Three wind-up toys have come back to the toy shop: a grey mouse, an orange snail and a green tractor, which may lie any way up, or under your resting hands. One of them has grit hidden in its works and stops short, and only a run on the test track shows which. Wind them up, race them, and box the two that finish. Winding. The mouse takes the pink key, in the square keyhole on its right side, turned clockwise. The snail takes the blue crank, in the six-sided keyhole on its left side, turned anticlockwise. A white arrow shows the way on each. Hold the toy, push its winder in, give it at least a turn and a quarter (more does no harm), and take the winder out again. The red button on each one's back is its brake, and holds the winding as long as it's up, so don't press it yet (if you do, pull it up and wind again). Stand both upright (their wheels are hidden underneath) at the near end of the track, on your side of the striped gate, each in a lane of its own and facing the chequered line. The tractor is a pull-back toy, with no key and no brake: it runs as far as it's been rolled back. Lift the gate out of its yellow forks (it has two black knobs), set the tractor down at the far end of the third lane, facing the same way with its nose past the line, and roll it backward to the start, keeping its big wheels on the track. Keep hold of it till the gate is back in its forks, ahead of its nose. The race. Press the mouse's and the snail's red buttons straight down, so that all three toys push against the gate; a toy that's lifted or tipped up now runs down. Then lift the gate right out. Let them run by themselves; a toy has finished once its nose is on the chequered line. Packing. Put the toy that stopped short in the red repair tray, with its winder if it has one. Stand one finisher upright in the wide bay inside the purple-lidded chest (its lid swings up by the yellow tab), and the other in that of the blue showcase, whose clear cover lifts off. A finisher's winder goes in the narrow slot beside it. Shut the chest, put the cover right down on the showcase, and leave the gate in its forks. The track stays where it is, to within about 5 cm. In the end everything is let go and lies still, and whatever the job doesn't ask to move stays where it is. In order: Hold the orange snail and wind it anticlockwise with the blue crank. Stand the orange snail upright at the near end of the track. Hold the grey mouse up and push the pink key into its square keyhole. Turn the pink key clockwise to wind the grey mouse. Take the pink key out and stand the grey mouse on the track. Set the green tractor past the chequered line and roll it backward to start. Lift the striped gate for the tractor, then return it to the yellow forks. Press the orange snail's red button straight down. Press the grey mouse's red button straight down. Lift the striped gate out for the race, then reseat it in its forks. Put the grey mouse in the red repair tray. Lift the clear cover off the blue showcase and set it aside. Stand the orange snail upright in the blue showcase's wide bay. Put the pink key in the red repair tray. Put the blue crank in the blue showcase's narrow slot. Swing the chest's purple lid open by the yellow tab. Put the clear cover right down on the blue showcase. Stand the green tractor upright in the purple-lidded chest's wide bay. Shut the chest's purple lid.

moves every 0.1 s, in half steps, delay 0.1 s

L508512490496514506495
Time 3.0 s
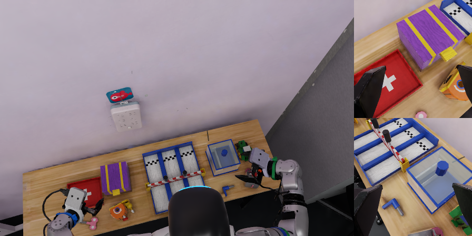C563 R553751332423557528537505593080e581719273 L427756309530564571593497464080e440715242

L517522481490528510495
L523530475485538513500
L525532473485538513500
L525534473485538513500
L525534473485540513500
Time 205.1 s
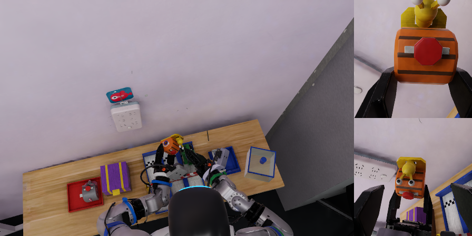C563 R510739341441517579539592510076e572728273 L491746349512495599558581497051e452724282

R477488485501504512500 L506486502514508509490
R488490491504502504500 L506482502518510511490
R492490494 L506480504523512515490
R492492492 L508478504525514517490
R494490494 L508480504523512517490
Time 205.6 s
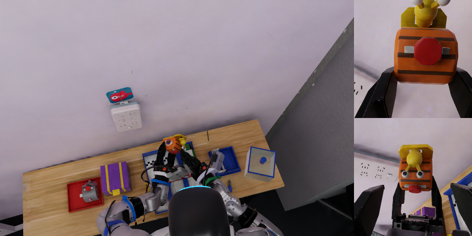C563 R507738340442515580536593509076e568732271 L493743350521486597550586502051e452723284

R494490494 L510480502523514515490
R494490494 L510480504523512517490
R496492494 L508484502519510513490
R496496496 L502490502512506507490
L500492500506502502490
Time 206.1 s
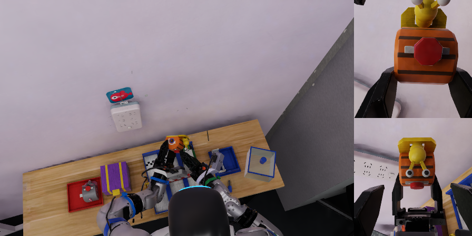C563 R507737339441513580535593510076e567732271 L495741350531477592542590508051e452722286

L500492502
L498492502
L496494502
L496496502
L498496502
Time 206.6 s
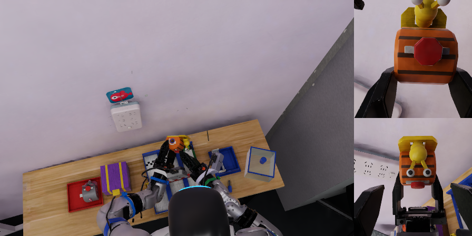C563 R506737339441513580535593510076e567732271 L495740350531476592542590509051e452722286

hold
hold
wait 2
R489504516
R483504527498498500500
R483508527
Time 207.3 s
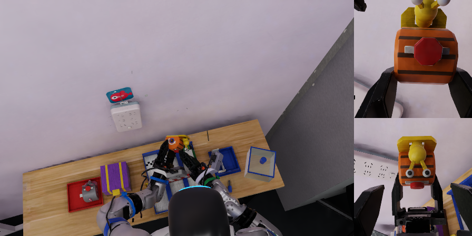C563 R505737341441512580534593511076e566732272 L495740350531476592542590510051e452721286

R485510521
R487508519
R485504519
R491504514
R491504512
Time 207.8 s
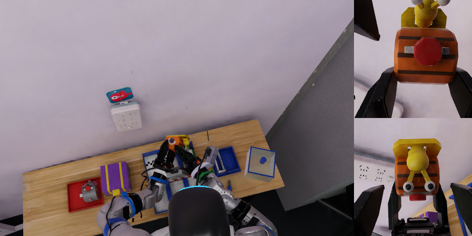C563 R502738345441514579535593510076e563733276 L495740350531476592542590510051e452722286

R489502514e484506505
R489500516e480506507
R491498518
R495498514
R498498510502498500460
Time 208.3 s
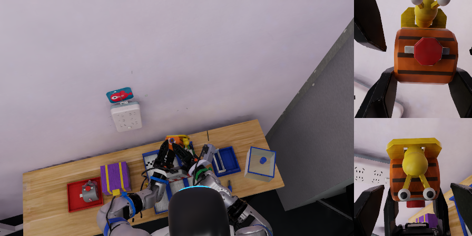C563 R500739347441515579535593509076e560733277 L495740350531476592542590510051e452722286

R498496506502498500460
R498494504502500500460
R500500504498500500460
R502500504498500500460
R500500504498500500460
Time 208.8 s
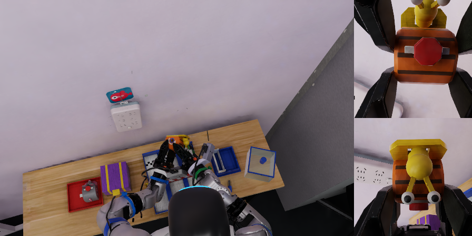C563 R500739347440514579534593510050e560733278 L495740350531476592542590510051e452722286

hold
hold
hold
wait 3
L500500498500502500518
L500500498500502500518
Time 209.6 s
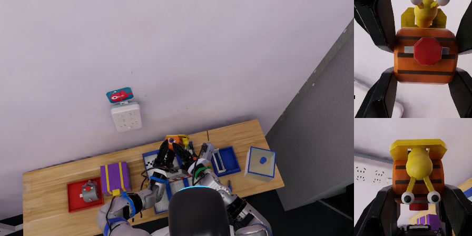C563 R499739347440514578535593510050e560733278 L495740350531476592542590510052e452721286

L502500498500502500515
R500492500 L500504500
R498492498 L498506500
R498494498 L498506500
R498494498 L498506500
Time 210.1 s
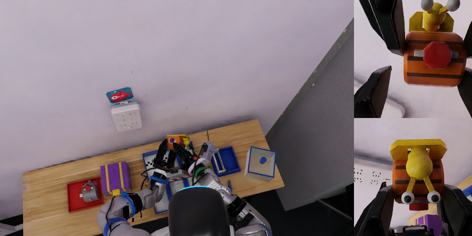C563 R500740348440516579535593508050e560733278 L495739350531474591543590511067e452721286

R504498498514496491490 L487514473496496500500
R512504499527492481490 L478518447494494498500
R516510499533490472490 L478510447484490491467
R516514499533490470490 L486498459477486487467
R516512499535490470490 L487490477469480481480
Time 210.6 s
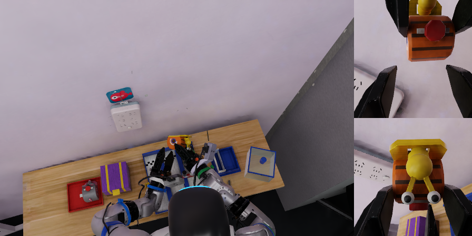C563 R502739348438510578544587524050e562732278 L492741343528479594544589507047e449722281

R518510501535490470490 L483490487465476480500
R518510503535490470490 L480490495463474478500
R518508503535488470490 L476494499463474478500
R518506505537488470490 L468500507465470478500
R520508505537488470490 L459504510467468478500
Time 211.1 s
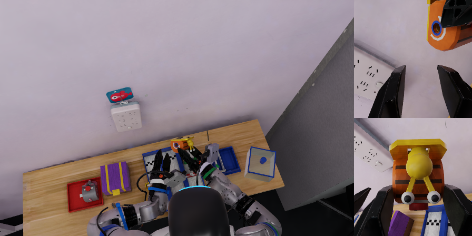C563 R505742347432505573557566549050e566730279 L488739341509501600557582494036e446721278

R520508505537488470490 L449510516471466479500
R522508505535488470490 L441514521477464477500
R524506505535488470490 L429522521483462473500
R524506505535488470490 L419528518485460471500
R518504507525494479490 L443520511491474480500
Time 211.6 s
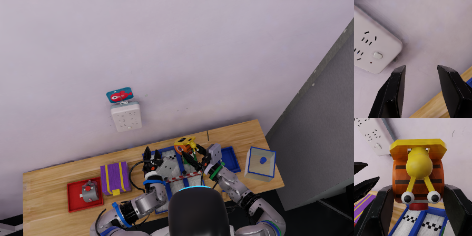C563 R509744347425502566561538569050e568728281 L476742345485519597572570497036e447723277

R518504507523494481490 L446520503495476478500
R520504507527492477490 L438528495495474474500
R518502509523494481490 L446524495497478478500
R520502509523492479490 L447522488497480476500
R522504507525490477490 L441530475495478472500
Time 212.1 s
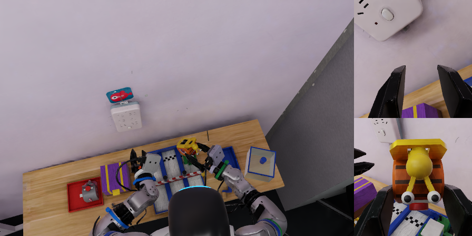C563 R511745347419504559559514580050e569726283 L463747345471528592582556509036e446724271

R520502509521494481490 L453524478495482476500
R520504509523494481490 L457522472497480474500
R522502509525492477490 L454528460495478470500
R522502511523494481490 L462526462495482476500
R520504509521494479490 L470520459497482474500
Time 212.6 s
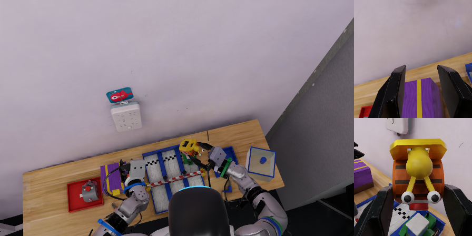C563 R513747346415507552552493585050e570725285 L453753338463537585589542520035e444724263

R522504509525492477490 L470524449495480472500
R520500509521494481490 L472524451495482476500
R524502511521494481490 L478518449497482476500
R524502511523494479490 L481520437497478474500
R522502511523494481490 L483520437497480476500
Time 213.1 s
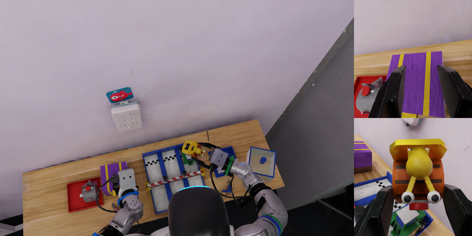C563 R515748346412513546541474587050e570723287 L448759327459547578591527531035e443723254

R522502509521494481490 L487520437499480478500
R524502511521494481490 L493526432499480478500
R522500511521494479490 L495532426499478476500
R523500513521496481490 L501534428501480478500
R522500511521494481490 L503538428503480484500
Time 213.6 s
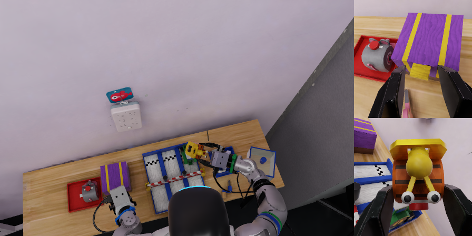C563 R518750345411521539527456586050e569722290 L445765312456556570588512546035e446721242

R523500513521496481490 L505544426503480486500e543500446
R519498513517498487490 L507536442500488490500
R519498513515498487490 L511538444500490492500
R521496515517498485490 L513544439502488492500
R519496513519496483490 L518556425500484490500
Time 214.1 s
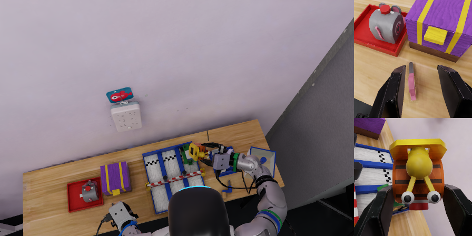C563 R520752345411529535514444581050e569720292 L446772300452557567582502557035e453721233

R519496515517500487490 L513544441500490494500
R521498515519496483490 L510524462
R525500515525492477490 L509512476
R531502515529490471490 L509508480494500498500
R533504514530490467490 L509510480494500498500
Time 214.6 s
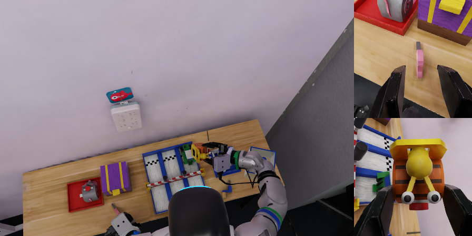C563 R522753345413539532496432573050e569717294 L447777294450557565579498562035e458722230

R532504511528490467490 L509510480494500498500
R527502513530490467490 L509508482494500498500
R525502515529490469490 L507506486
R525500517529490469490 L504504492
R525500517529490469490 L502502496
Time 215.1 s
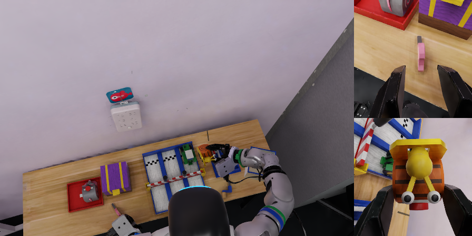C563 R527757345422555530468424557050e572712295 L448778292450558564579499562035e459722230

R525500517530490467490
R525498519530490467490
R525496519530490467490e512492491
R525496521531490469490e512494491
R527496521531490469490
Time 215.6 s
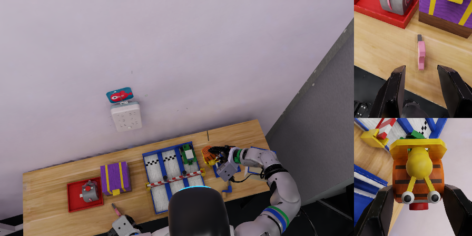C563 R532760344435569531441428537050e576709294 L448779292450559564579499562035e459721230

R531496523532492467490
R529498521532492467490
R529500517530492467490
R529502517530490467490
R531500517530492465490
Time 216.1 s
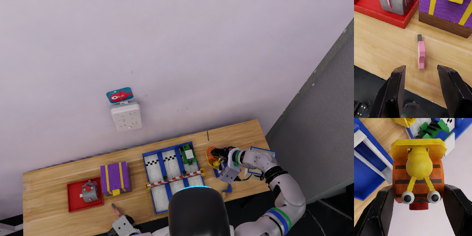C563 R537763345451578540419443513050e578708292 L448779292450559564579499562035e459721230

R531502517530492465490
R531500517530492465490
R531500519530490465490
R533500520530490465490
R533502518532490465490
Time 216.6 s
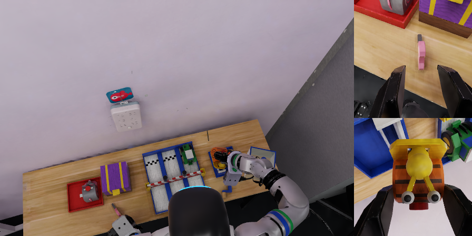C563 R541765346468581550406466494050e580708290 L448779292450559564579499562035e459721230

R535500518532492465490
R533500520532490463490
R533498520532490463490
R535502518532490463490
R525510515523494475490
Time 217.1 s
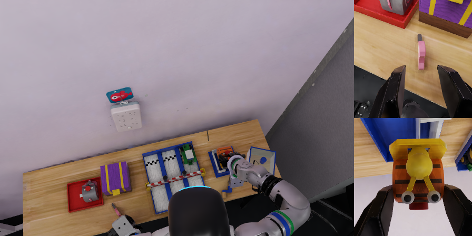C563 R546768346482577562402493481050e580708288 L448779292450559564579499562035e459721230

R519512517517498485490
R515512515510500492490
R517512513508502494490
R515512513508502496490
R513510513508502496490
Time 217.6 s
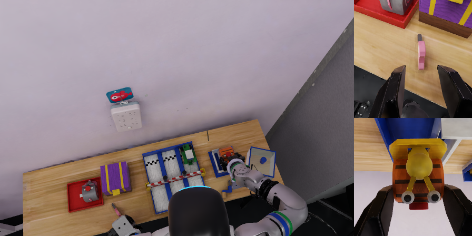C563 R548772347487573567403504477050e579711288 L448779292450559564579499562035e459721230

R515510513508502496490e496496510
R515506513506502496490e497492512
R516502511506502498490
R518498509
R515494513
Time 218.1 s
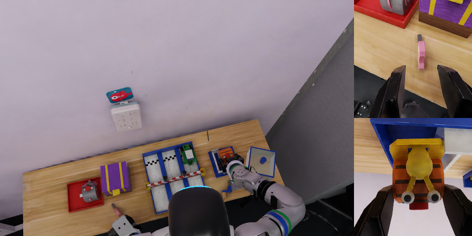C563 R548774347488572568403506476050e578711289 L448779292450559564579499562035e459721230

R516494511
R516494511
R516494511
R512494511
R508496506
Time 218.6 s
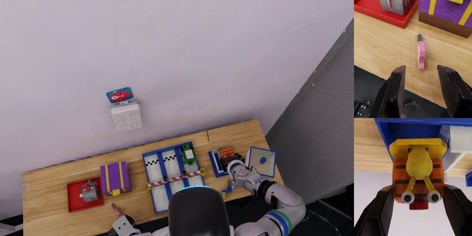C563 R549774348488571569403507477050e578711289 L448779292450559564579499562035e459721230

R504496504
R502496504
hold
hold
hold
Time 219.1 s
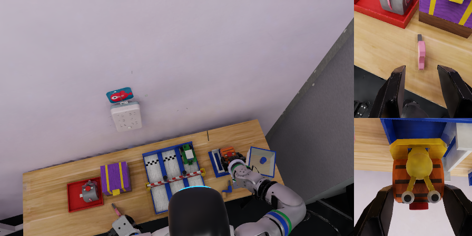C563 R550774348489571570403507477050e578711289 L448779292450559564579499562035e459721230

hold
R500506500
R500512498500498500490
R500510498
R494516496
R494520494
R498520494e491498512
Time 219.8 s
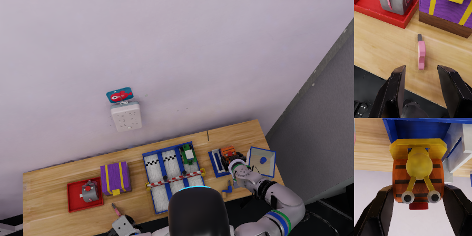C563 R550775349488570570403507477050e578712289 L448779292450559564579499562035e459721230

R498520496e491496514
R498522494
R502522492
R498518496
R496522494
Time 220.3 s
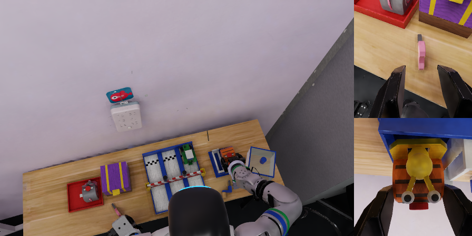C563 R550778349488570571403508476050e576713291 L448779292450559564579499562035e459721230

R498522494
R498516494
R500508496e496496508
R496508494e498496508
R496506494
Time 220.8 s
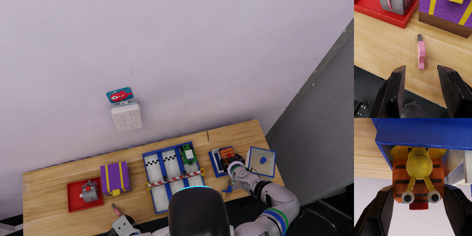C563 R550780349488570570403507476050e575714291 L448779292450559564579499562035e459721230

R500506494
R500504496
R500504496
hold
hold
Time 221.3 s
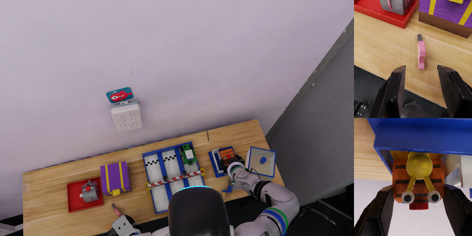C563 R550781349488570570403507476050e575713292 L448779292450559564579499562035e459721230

hold
R500500500498500500518
R500500500498500500518
R500500500498498500516
hold
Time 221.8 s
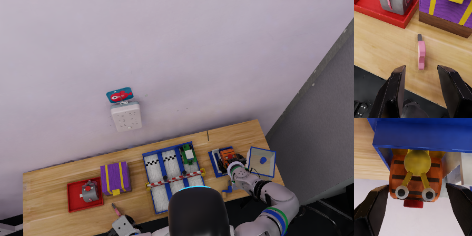C563 R550780349488570570403507476065e575713292 L448779292450559564579499562035e459721230

hold
hold
hold
L494510510
L489518518500500498500
L485522519
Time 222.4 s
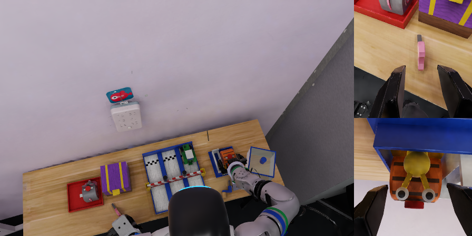C563 R550781349488571569403507476067e575713292 L448780293451559564579499562035e459722231

L485518513
L487516511
L489512512
L489512512
L489510512
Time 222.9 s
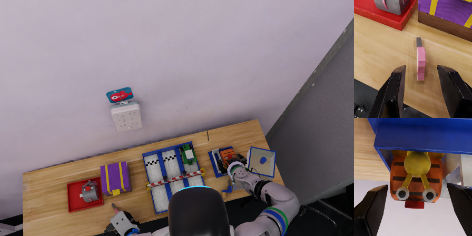C563 R550781349488571569403507476067e575713292 L446783296451559564579498562035e458725234

L489510512
Re496492510 L492508508
Re496492510 L494506504
L496502504
R502504496 L496500504
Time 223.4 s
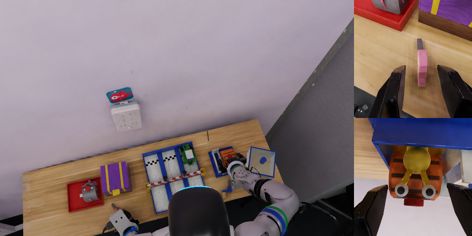C563 R549780349487571569403507475067e574712293 L444785297451560564579499562035e458726235

L496500504
L496500504
hold
hold
hold
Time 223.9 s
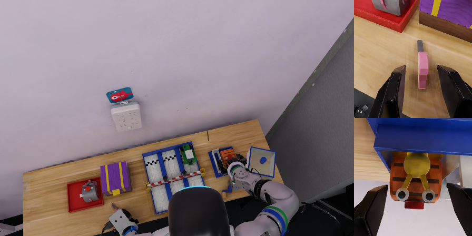C563 R550781348488571569403507475067e574712293 L444785298451559564578498562035e458726236

hold
hold
hold
hold
L500500500498500500465
L500500500498500500465
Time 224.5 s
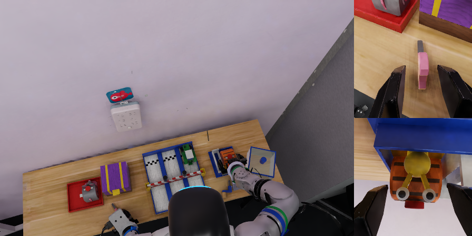C563 R550781349488571569403507475067e574712293 L444785298451560563578499562021e458726236

L500498500500502500480
L500498500500500500494
L500498500500500500494
L500498500500500500494
hold
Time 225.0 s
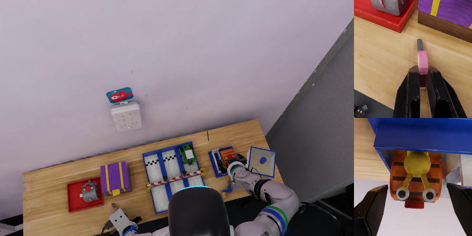C563 R550781349488571569403507475067e575711293 L444785298451560564579498562008e457725235

hold
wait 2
R503480478498502502500 L496466498498504502494
R506458456496504506500 L492432496498508502494
R496456458489506516468 L486414491498516504494
R481468469485506523468 L482416491500520504494
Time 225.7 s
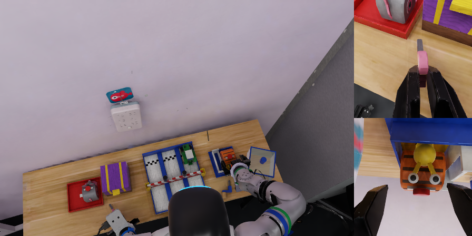C563 R552775344488572569402505478055e579707291 L442776295453561564582502557008e452718232

R483478483483506525480 L478424489500522506494
R486476491483508529500 L465438486496528508494
R486476493480510533500 L451448484492532510494
R488482493485508527500 L455466488494524508494
R490482496485508525500 L446478503496520502494
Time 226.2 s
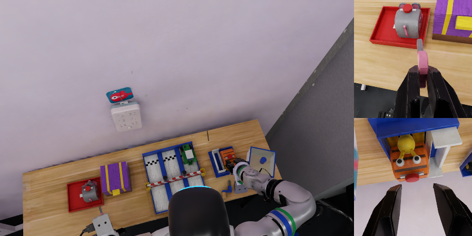C563 R550770342479576561402485485036e582702289 L435765290462563568591511540008e442703229

R490482496485510527500 L431488511492520502494
R492482496485510525500 L422494506488518503494
R492486498485510525500 L425496523490512500494
R494486498487510525500 L424498537490508496494
R496486498487512527500 L420500546488506493494
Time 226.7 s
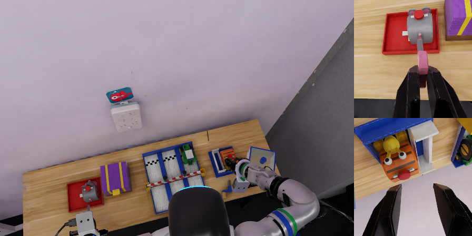C563 R549767341469578554406467495036e583699289 L423763292474569568596513523008e436694234

R498488500491508520500 L439498529492502496494
R496492498489508520500 L446510534494498494494
R496492498489510522500 L448518548494498490494
R496488500487512525500 L441524561494496490494
R498490500491510518500 L453524526492494492494
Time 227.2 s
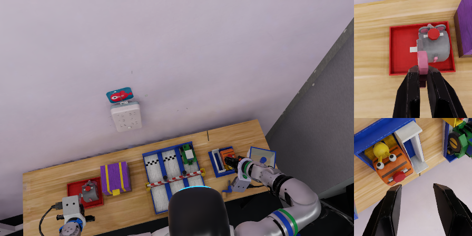C563 R548765341460577550412452504036e583699288 L413766304483573566598507518008e432698244

R498492496489510520500 L461538518492494492493
R498490498489512524500 L463548528496494492493
R496494496487514525500 L460556540498496494493
R498496494485518531500 L463538514494496500493
R494496494482520535500 L470516493494496504493
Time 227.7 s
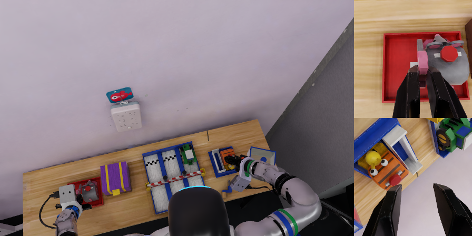C563 R547764340451574547423438517036e584699288 L408777313489576564598497520008e433710255

R494496494480524539500 L480498491
R490494494480524541500 L486490503
R492494492482526541500 L486490505
R492494494482526539500 L486490505
R492494492482528539500 L488490507
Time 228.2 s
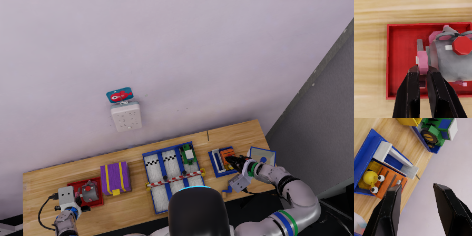C563 R546763338441566547447425539036e584701287 L406778311488578562598499521008e434711257

R492494494482528539500 L492490508
R492494492482530539500 L494494506
R492492492484530539500 L498496502
R494492490484530537500
R492492490484532537500
